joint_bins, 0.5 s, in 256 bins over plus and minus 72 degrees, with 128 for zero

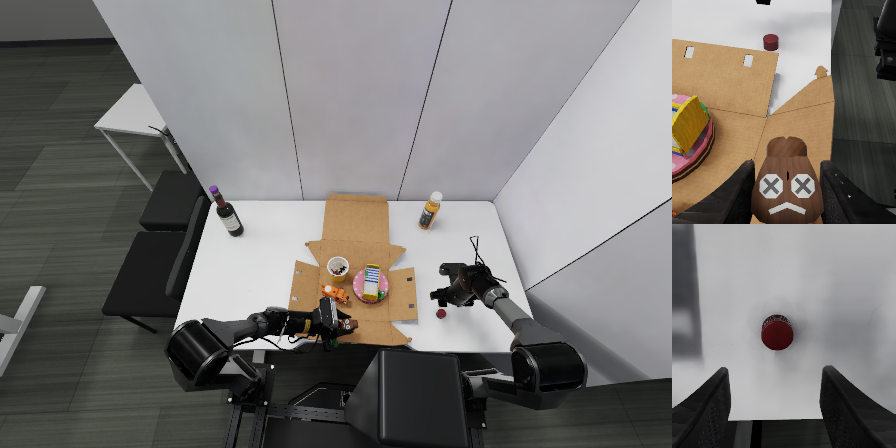R joints 9 83 -43 -2 54 7, 227 -283 109, 2 -1 -100, 2 -100 1, 49. L joints -38 82 -18 66 -41 -32, 146 32 135, 11 -84 -53, -99 -15 2, 35. Camera -83 47 1022, 55 3 -84, 3 -100 -1

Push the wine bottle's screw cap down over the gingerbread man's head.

128 133 134 127 117 128 128 128 128 128 128 128 128 0
